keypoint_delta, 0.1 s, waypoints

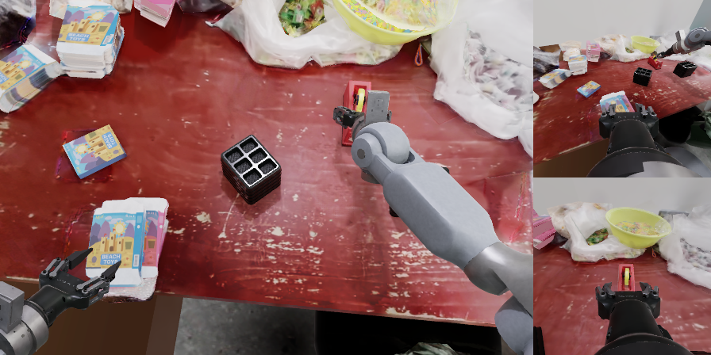R 216 930 639, 6 66 75, 100 -1 -8, 81. L -294 833 250, 32 62 72, 92 -1 -39, 59. Camera 1010, 0 90 44, 100 0 0

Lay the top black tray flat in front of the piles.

R519463468471502494513501504 L534506537500503493511503496
